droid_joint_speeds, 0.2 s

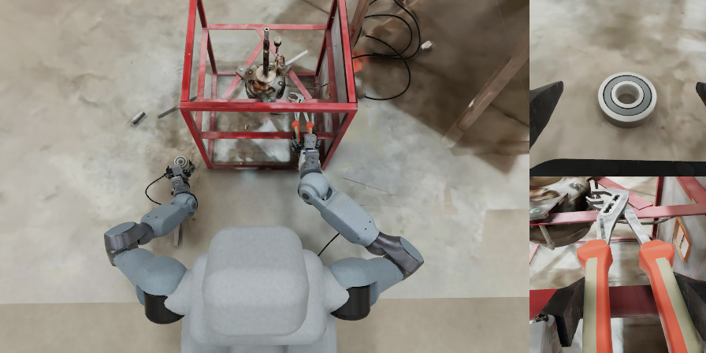R joints -46 47 -12 116 62 -23 52, 571 -180 390, 89 0 -45, 0 -100 0, 70. L joints 35 -50 49 -58 -82 -26 -32, 567 388 68, 82 26 -50, 30 -95 0, 100. Camera 29 -9 1514, 31 -1 -95, -1 -100 1

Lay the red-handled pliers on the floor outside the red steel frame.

[-0.19, -0.25, -0.14, 0.35, -0.08, 0.18, -0.05, 0.72, 0.00, 0.00, 0.00, 0.00, 0.00, 0.00, 0.00, 0.00]
